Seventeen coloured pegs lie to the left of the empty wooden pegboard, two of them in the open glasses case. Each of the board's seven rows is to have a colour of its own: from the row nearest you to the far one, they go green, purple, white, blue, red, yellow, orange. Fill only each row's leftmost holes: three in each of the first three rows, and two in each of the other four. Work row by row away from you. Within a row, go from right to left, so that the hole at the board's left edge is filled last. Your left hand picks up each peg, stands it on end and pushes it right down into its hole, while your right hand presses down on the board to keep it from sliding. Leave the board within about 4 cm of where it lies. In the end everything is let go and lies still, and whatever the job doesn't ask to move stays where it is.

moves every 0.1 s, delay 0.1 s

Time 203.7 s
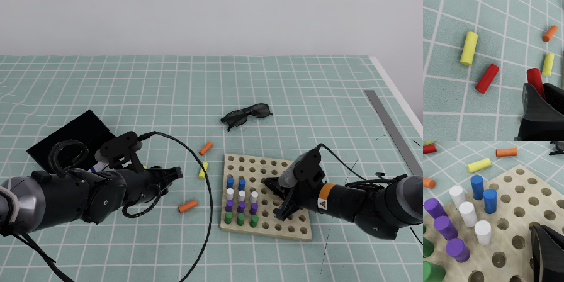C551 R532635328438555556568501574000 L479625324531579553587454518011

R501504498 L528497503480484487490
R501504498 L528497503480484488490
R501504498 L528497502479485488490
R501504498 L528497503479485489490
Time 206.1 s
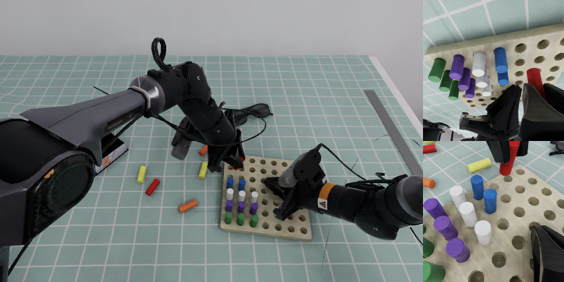C551 R532635328438555556568501574000 L516623333548587490525497597011

R501504498 L505507495
R502504498 L506508495
R502504498 L507510494
R501504498 L508510493
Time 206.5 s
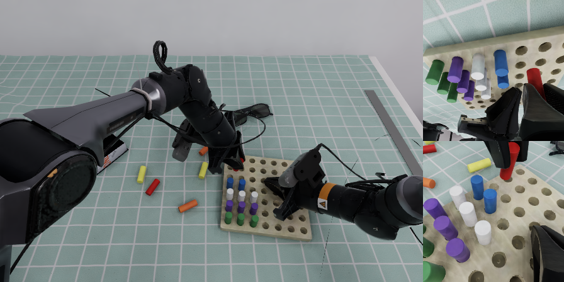C551 R532635328438555556568501574000 L516625334549587490524497597011

R502504498 L507507494
R502504499 L506505494
R501504498 L504503495
R502504498 L504502495
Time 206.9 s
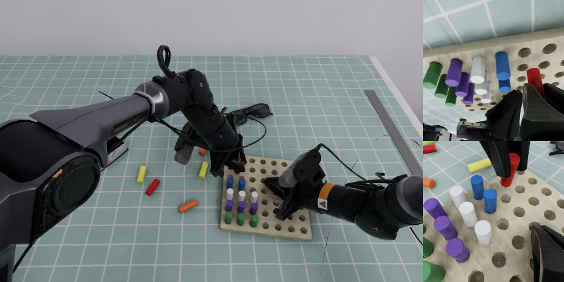C551 R532635328438555556568501574000 L517626333549587490524498597011

R502504499 L504502495
R501504498 L504502495
R501504498 L503502495
R502504498 L502502497
R501504498
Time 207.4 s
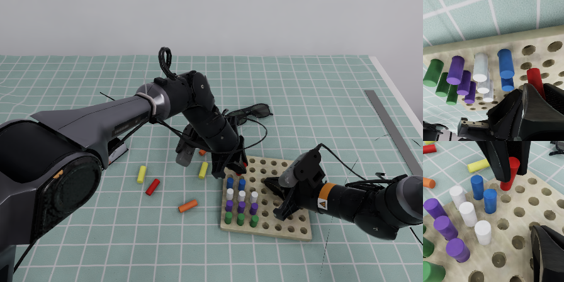C551 R532635328438555556568501574000 L518627332549586489524499597011

R501504498
R502504498
R501504498
R501504498 L500502499
R502504498 L500504498499500501490
R502504498 L500505498
R501504498 L500505499
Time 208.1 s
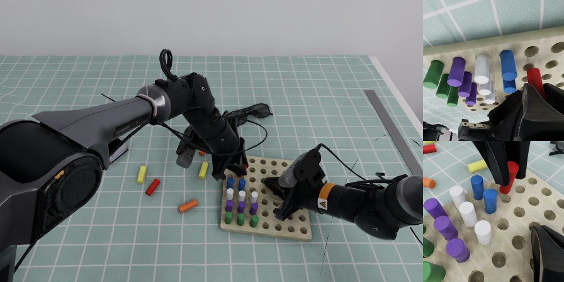C551 R532635328438555556568501574000 L518628331549586488524499597011

R502504499 L500505500
R501504498 L501506500
R501504498 L501506499499500501490
R502504498 L501505499
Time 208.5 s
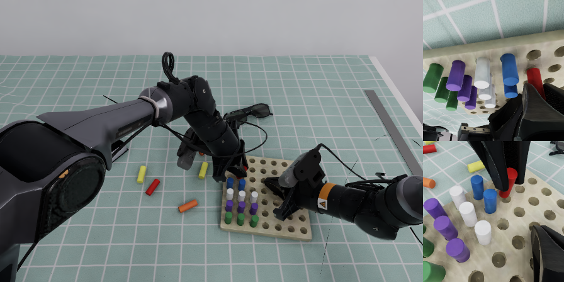C551 R532635328438555556568501574000 L518630331549587488524500597011

R501504498 L501504498
R501504498 L501503499
R501504498 L501504498
R501504498 L501505498499501501490
